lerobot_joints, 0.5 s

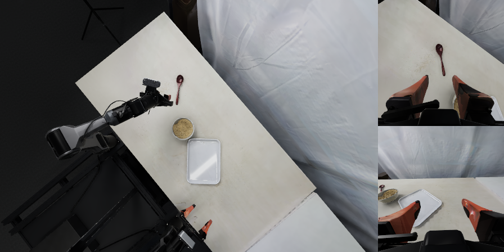R joints 2 1 0 3 19 0, 179 -286 175, 97 5 -24, 4 -100 -2, 100. L joints -11 93 -67 14 40 -52, 403 270 167, 52 10 -85, 51 -84 21, 53. Camera 380 40 942, 3 4 -100, 77 -64 0
{"right_j1.pos": 2.2, "right_j2.pos": 1.0, "right_j3.pos": -0.3, "right_j4.pos": 2.6, "right_j5.pos": 18.9, "right_j6.pos": -0.1, "right_grip.pos": 100, "left_j1.pos": -11.4, "left_j2.pos": 93.2, "left_j3.pos": -66.8, "left_j4.pos": 14.0, "left_j5.pos": 40.2, "left_j6.pos": -52.1, "left_grip.pos": 53}

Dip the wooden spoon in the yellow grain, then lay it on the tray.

{"right_j1.pos": 2.2, "right_j2.pos": 1.0, "right_j3.pos": -0.3, "right_j4.pos": 2.6, "right_j5.pos": 18.9, "right_j6.pos": -0.1, "right_grip.pos": 100, "left_j1.pos": -12.5, "left_j2.pos": 109.8, "left_j3.pos": -78.5, "left_j4.pos": 17.2, "left_j5.pos": 44.2, "left_j6.pos": -62.2, "left_grip.pos": 50}
